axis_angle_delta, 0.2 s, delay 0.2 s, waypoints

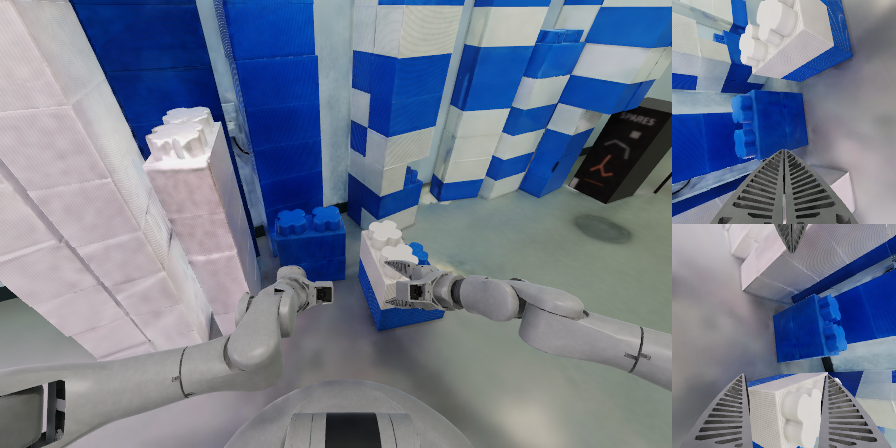R 543 -124 447, 64 42 -64, 71 0 71, 99. L 547 121 459, 76 -3 -64, -64 0 -76, 0. Base. Camera 45 26 1052, 78 0 -62, 0 -100 0

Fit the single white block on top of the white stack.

right position: 0.0 0.0 0.0; rotation: -0.43 -0.90 -0.01 0.4; gripper: 10.0
left position: 0.0 0.0 0.0; rotation: 0.11 -0.90 0.42 0.7
base: 1.8 -2.4 0.4
